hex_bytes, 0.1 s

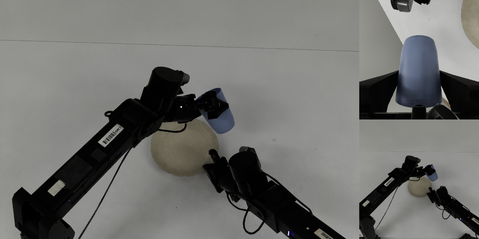R 79 828 338, -53 63 57, -41 -78 47, 5. L 92 676 431, 80 49 35, -59 74 32, 67. Camera 883, 1 86 51, 100 -1 0

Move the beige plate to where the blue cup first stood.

7D37F17DE8017D781FFFF8057FD81E8147F77CDB20
